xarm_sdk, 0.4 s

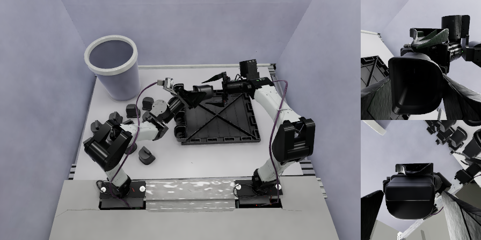R 352 -73 276, 22 87 -45, -69 -19 -70, 85. L 344 -42 288, 65 -71 27, -62 -30 72, 60. Camera -169 45 960, 49 0 -87, -2 -100 -1
right.set_servo_cartesian([352.4, -73.4, 276.1, -122.8, 34.1, -34.1])
right.set_gripper_position(843)
left.set_servo_cartesian([343.5, -42.1, 287.6, 69.5, -39.7, 56.3])
left.set_gripper_position(595)

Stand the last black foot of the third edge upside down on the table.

right.set_servo_cartesian([355.8, -70.5, 272.8, -122.4, 34.3, -33.8])
right.set_gripper_position(845)
left.set_gripper_position(190)
